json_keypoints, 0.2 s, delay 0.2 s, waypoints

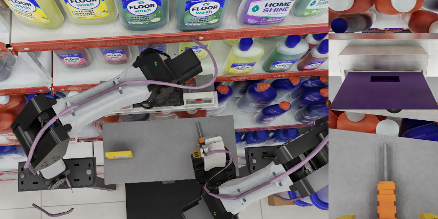R 32 -96 52, 75 12 -66, 17 -99 2, 40. L 169 25 121, 8 0 -100, 0 -100 0, 68. Camera -84 22 1116, 22 -1 -98, -6 -100 0
{"right": {"points": [-57.6, -109.9, 131.2, 26.7, -66.4, 51.9, 36.9, -125.6, 53.0]}, "left": {"points": [159.2, 24.5, 240.5, 169.2, -19.2, 120.8, 169.2, 68.5, 121.0]}}

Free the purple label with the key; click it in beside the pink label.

{"right": {"points": [-59.0, -108.1, 145.9, 25.1, -65.2, 66.0, 34.7, -124.8, 66.9]}, "left": {"points": [158.5, 24.8, 233.9, 168.3, -11.8, 113.9, 168.2, 63.4, 114.6]}}
